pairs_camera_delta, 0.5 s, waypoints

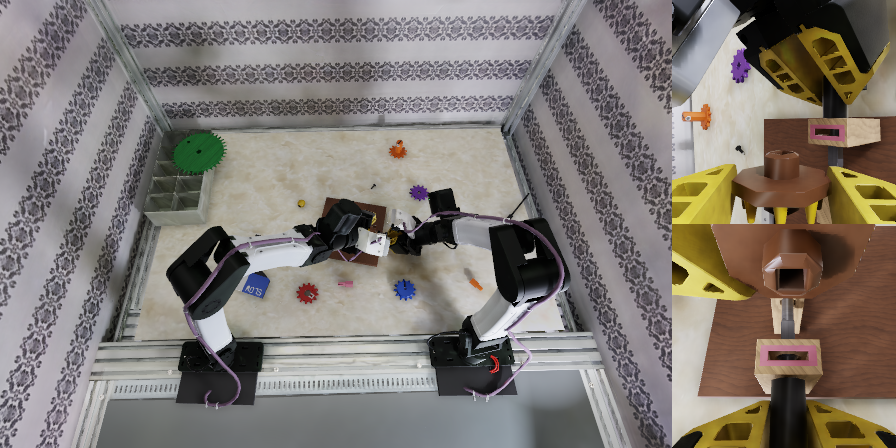R 145 46 1019, -78 18 61, 19 -84 50, 15. L 88 12 975, 61 -14 78, -15 95 28, 44. Camera 957, -1 -50 -87

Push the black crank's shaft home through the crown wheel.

R: position x=+17 y=+3 z=-3 rotation rx=-0.1 ry=-0.3 rz=+0.3 grip=-15 | L: position x=+0 y=+0 z=+0 rotation rx=-0.1 ry=-0.1 rz=+0.0 grip=-10
